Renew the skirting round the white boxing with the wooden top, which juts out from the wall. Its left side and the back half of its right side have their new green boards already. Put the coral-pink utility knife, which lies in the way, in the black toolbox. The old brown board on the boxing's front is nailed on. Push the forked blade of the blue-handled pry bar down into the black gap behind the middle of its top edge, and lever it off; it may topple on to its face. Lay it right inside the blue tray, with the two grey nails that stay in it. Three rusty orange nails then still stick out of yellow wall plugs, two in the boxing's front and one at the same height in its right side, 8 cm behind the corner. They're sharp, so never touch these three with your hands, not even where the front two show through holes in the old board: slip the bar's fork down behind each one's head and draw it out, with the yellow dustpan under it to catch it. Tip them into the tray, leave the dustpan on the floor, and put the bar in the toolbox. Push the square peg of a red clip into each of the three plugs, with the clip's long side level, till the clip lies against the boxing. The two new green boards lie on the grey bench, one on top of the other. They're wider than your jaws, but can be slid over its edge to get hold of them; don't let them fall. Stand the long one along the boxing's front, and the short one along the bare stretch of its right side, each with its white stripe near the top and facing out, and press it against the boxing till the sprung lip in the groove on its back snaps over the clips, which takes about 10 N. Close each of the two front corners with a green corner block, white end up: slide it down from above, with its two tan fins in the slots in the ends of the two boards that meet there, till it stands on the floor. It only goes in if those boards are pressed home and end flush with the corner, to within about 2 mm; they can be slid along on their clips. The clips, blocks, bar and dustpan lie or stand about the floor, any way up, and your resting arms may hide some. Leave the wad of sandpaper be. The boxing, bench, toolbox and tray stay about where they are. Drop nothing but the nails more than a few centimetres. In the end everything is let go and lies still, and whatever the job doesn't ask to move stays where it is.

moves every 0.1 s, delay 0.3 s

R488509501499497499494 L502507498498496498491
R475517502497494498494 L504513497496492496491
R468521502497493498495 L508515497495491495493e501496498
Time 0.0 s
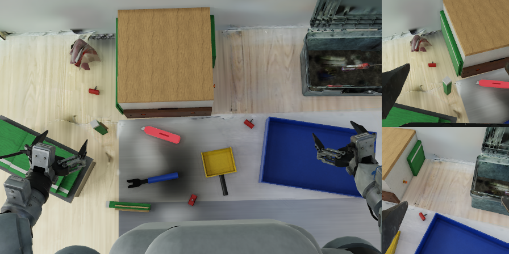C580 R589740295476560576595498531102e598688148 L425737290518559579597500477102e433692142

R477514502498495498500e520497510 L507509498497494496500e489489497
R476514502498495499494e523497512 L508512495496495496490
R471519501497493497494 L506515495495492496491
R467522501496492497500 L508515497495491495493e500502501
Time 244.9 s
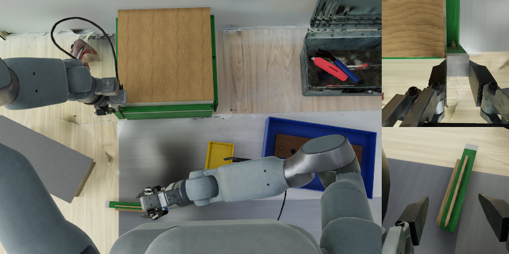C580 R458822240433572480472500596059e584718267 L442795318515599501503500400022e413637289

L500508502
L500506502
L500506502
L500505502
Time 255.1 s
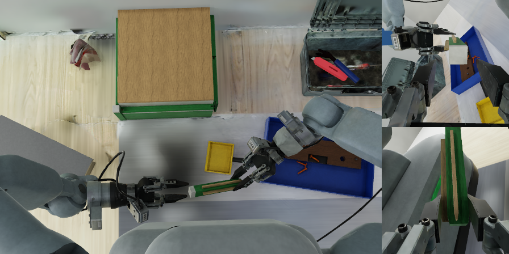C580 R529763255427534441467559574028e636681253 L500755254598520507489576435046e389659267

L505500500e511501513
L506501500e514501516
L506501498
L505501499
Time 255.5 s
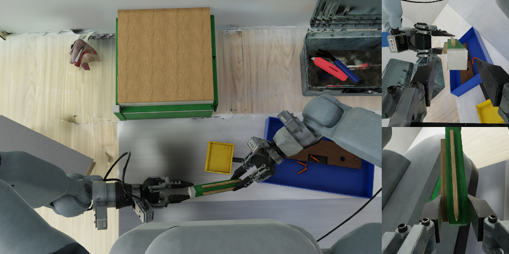C580 R529763255427534441467559574028e636681253 L503755254598520507489575435046e392661271

L506501499
L504500499e511501511
L502500499499500500460e510499510
L499501498499501500460
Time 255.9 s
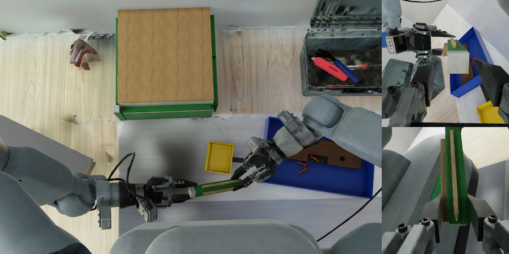C580 R529763255427534441467559574028e636681254 L505756254598520506489575435046e396662275

L499500500499500500464
L499500500500500500479
L499500500500500500479
L499500500500500500479
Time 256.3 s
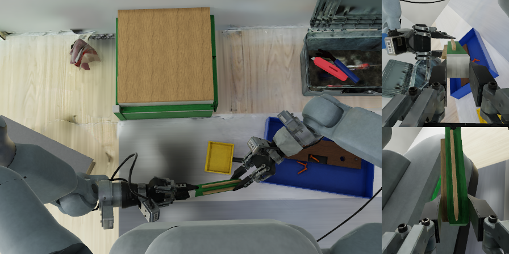C580 R528763255427534441467559574028e636681254 L506756254598520506489575435022e398662278

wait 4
R500500500500499500524
R500500500500499500524
R500501500500500500521
R500501501500501500508
hold
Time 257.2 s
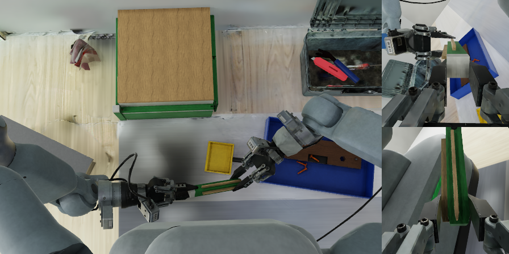C580 R528763255427534440467559574037e636681254 L506756253598520506489575435022e398662278

hold
hold
hold
hold
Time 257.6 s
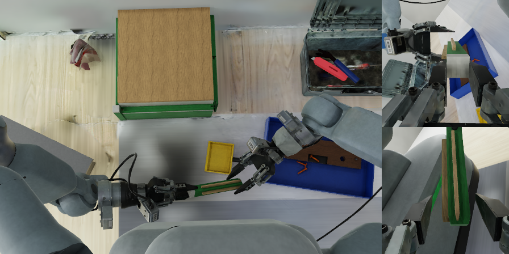C580 R528763255427534441467559574051e636680253 L506756253598520506489575435022e398662277

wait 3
R512498509502501500500 L498500504497496501490
R524496518503502499500 L495499507494493502490
R530495525504503498500 L494498507493492501490
R518495517503501499500 L495498504496495501490e502496503
R516498519508504498500 L501500508493492502490e506498506
R519500525513508497500 L507501513490488502490
R516499520510506498500 L507499506492492501490
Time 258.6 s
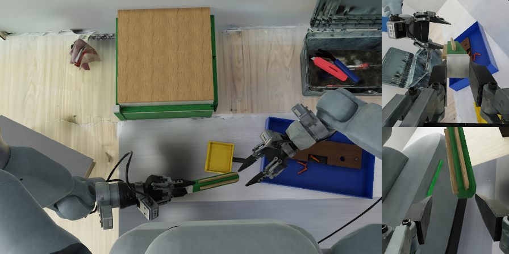C580 R537761261426537444470556577051e639676251 L504756257597522513493571430022e396661276

R513497518511505498500 L507499507492491501490
R517499525514508497500 L507501514490487502490
R515498519510506498500 L507499508493491501490e508501508
R513498518510506498500 L508498507492492501490e511500511
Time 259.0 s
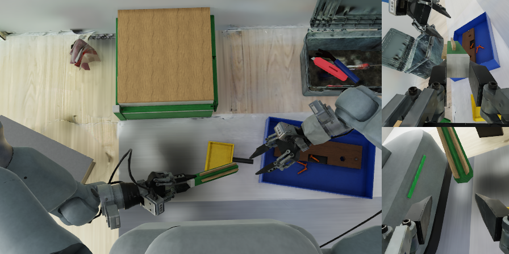C580 R544762270423547457479545587051e643671245 L505756262593527524502562422022e397661277

R517498525514508498500 L508502511489489503490
R515499518510506498500 L507499508493492501490
R513499516509506498500 L509497508493491500490
R516499523513508497500 L508502513489487502490e512503510
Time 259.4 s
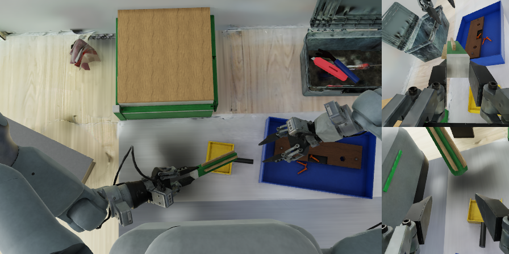C580 R551762280421556475491530595051e646665238 L507758267587534535513552416022e399661279

R515499517510506497500 L509498507492492501490e515500513
R513498516510505498500 L510497507493492501490
R517499524513507497500 L507501513490487502490
R515500517509506498500 L509497507493492500490
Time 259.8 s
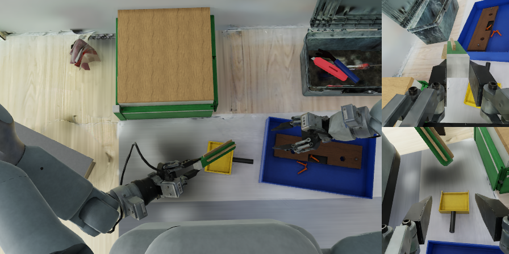C580 R558763289422562493502514599051e649659231 L510758273580541543526542413022e401662280

R503499504503502500500 L510497508492491501490e518499514
R498500499 L509502514489487503490e524498518
L515496515489487501490
L512498516488485501490
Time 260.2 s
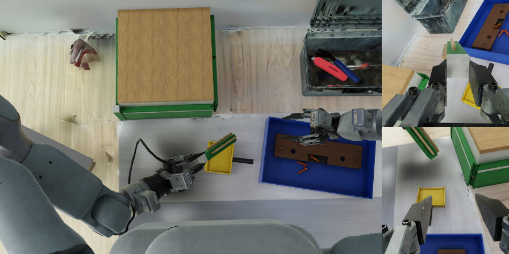C580 R564762296424564508511500599051e650656227 L511759278572548550538533413022e404662283

L513498516489485502490e523496515
L514497515489486502490e529492518
L514496517489487501490
L512497519489485501490
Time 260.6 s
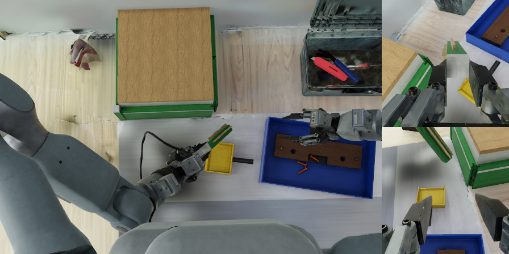C580 R564762296424564508511500599051e650656227 L514760285557561555556520419022e411662288

L512498519489485502490e523489512
L512499520489486502490e527484514
L512497523490486501490
L510499523490485502490
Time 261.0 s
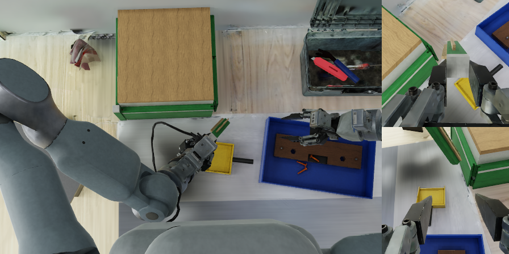C580 R563762296424564508511500599051e650656227 L517761291542573554572509431022e419660292

L510500522489485502490e517492507
L510501522489485502490e519490507
L509500525490485502490
L508501523490485502490
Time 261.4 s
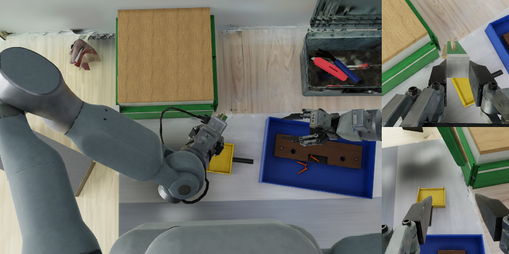C580 R563762296424564508511500599051e650656227 L520762299527584547586501448022e426657296

L507502523489484503490
L507503521488484503490e516499505
L506501516494491501490e511496503
L504500515496492501490
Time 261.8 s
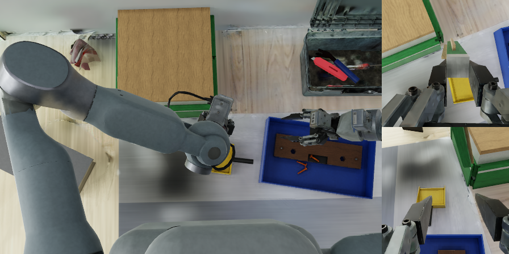C580 R563762296424564508511500599051e650656227 L522763307514592537595498469022e432655298

L502503511493491502490
L504502514493491501490
L502502508496494501490
L502502505497495501490
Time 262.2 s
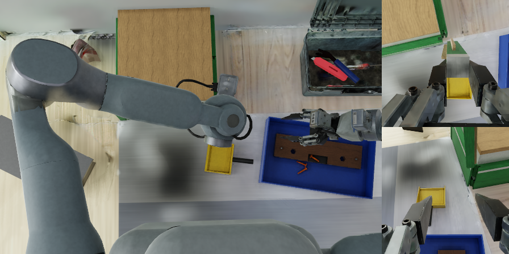C580 R563762296424564508511500599051e650656227 L524764313506596528599498484022e436655299

L503502503495495501490e503513499
L502502506496495501490e502514499
L503503504496495500490
L502503503496496501490
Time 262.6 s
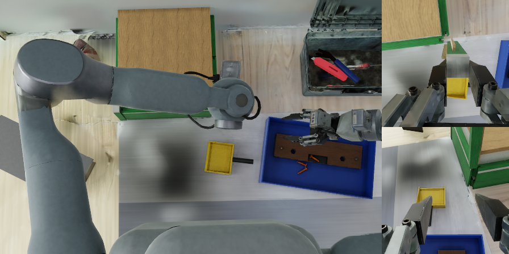C580 R563762296424564508511500599051e650656227 L524765316502598522600499494022e439657300

L503502505496496501490
L502501503497497500490
hold
L501501498
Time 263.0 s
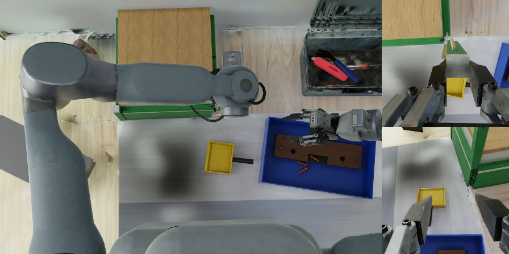C580 R563762296424564508511500599051e650656227 L525765319500599517600500500022e440660300

L500501498
L500501498
L500501498e500505499
hold
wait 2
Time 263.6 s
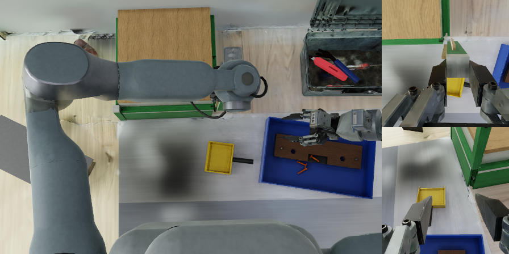C580 R563762296424564508511500599051e650656227 L525766319500599515600500502022e440661300

hold
L497502503
L495504505
L494505507
L493506507
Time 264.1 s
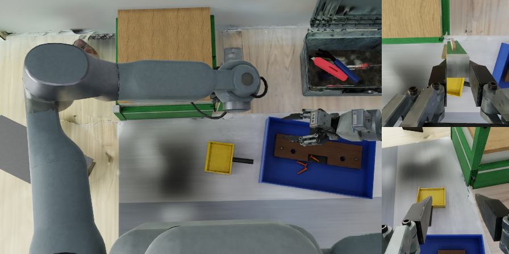C580 R563762296424564508511500599051e650656227 L525766319500599515600500502022e440662299

L495510504
L497513501
L498515499
L500515499
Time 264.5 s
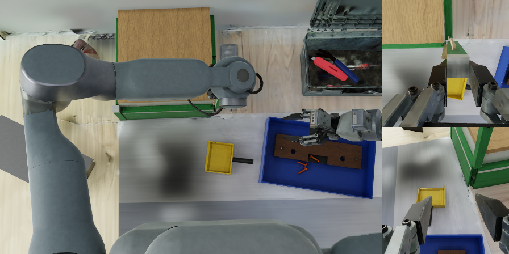C580 R563762296424564508511500599051e650656227 L523767322500599515600500502022e439662299

L500525499
L498534499
L498525499
L498525499
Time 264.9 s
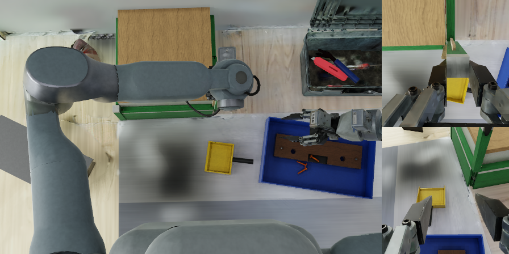C580 R563762296424564508511500599051e650656227 L523773322500599515600499502022e439665299

L500531500
L498526498
L498522499
L499523500
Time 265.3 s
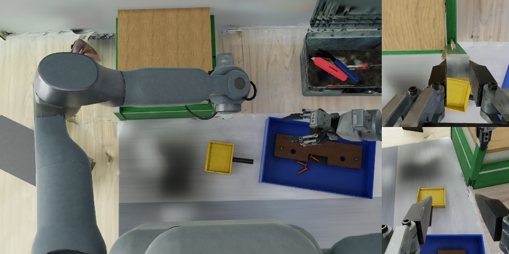C580 R563762296424564508511500599051e650656227 L523784322500599515600499502022e441670298

L498523499500499501490e511507500
L499516499e510502501
L499512500
L498512500
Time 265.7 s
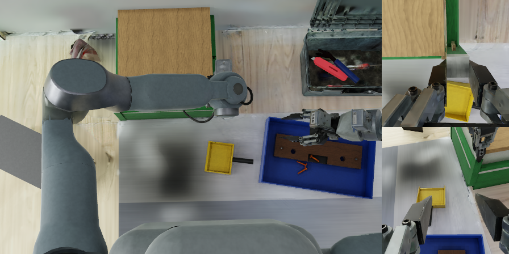C580 R563762296424564508511500599051e650656227 L523793322500599515600499503022e444675297

L498511500
L499509500
L499508500
L499508500500500501490
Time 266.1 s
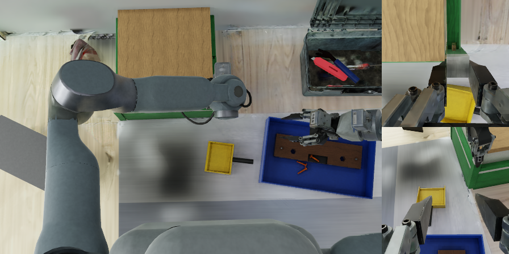C580 R563762296424564508511500599051e650656227 L522798322500599515600500503022e446677297

L499507500e507500501
L499503500
L499498500
L499498500
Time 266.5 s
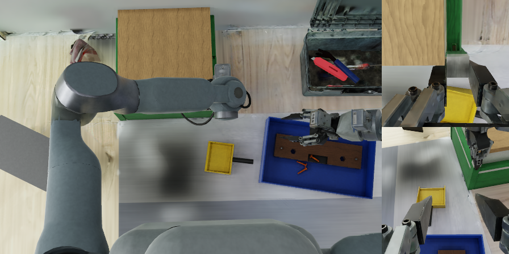C580 R563762296424564508511500599051e650656227 L522801322499599515600500503022e447678297

hold
hold
hold
L499500500500500500515
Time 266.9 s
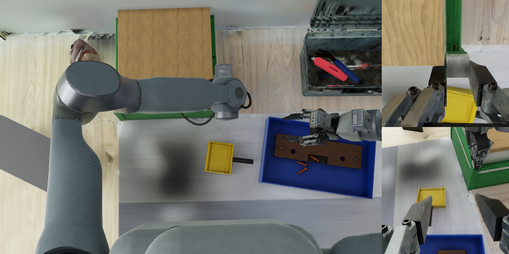C580 R563762296424564508511500599051e650656227 L522801322499599515600501503022e448677297

L499500500500500500515
L499500500500500500513
L500500500500500500505
hold
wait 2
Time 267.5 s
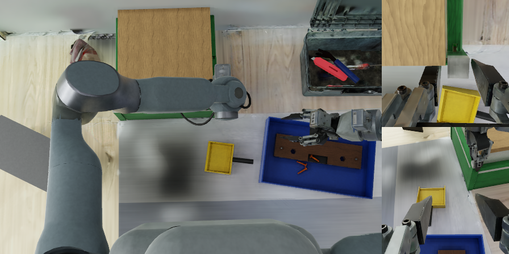C580 R563762296424564508511500599051e650656227 L522801322499599515600501503035e448677297

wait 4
L501480498
L501460496
L493455490503506498500
L482462482505510498500
L471470474504512499500
L470471472504514499500
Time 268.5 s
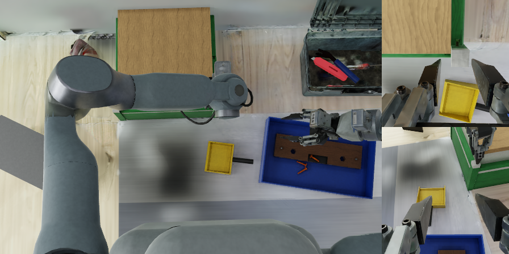C580 R563762296424564508511500599051e650656227 L521791321499599516600501503035e444671298

L469471472504513499500
L469471471504513499500e467461491
L483483481503508499500e484472495
L494495492501503500500
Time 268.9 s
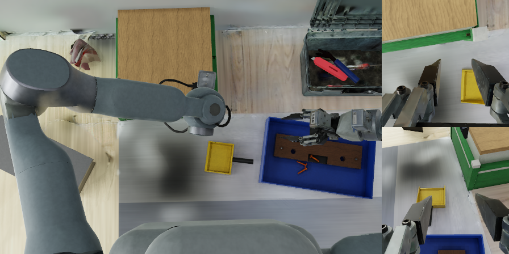C580 R563762296424564508511500599051e650656227 L509778313503597523599500487035e429660296

L501500498
hold
hold
hold
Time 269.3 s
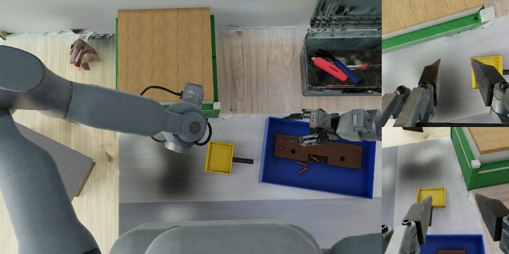C580 R563762296424564508511500599051e650656227 L503773307506597525598500478035e422651294

hold
hold
hold
hold
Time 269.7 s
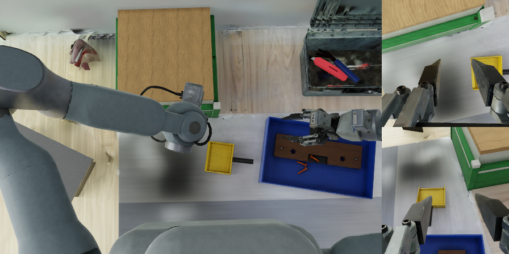C580 R563762296424564508511500599051e650656227 L503773307506597525598500478035e422651294

hold
hold
hold
hold
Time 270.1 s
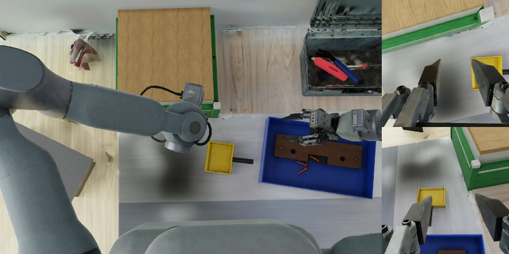C580 R563762296424564508511500599051e650656227 L503773307506597525597500478035e422651294

hold
hold
hold
hold
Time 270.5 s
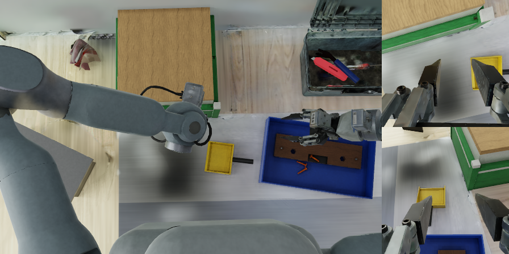C580 R563762296424564508511500599051e650656227 L503773307506597525597500478035e422651294

done
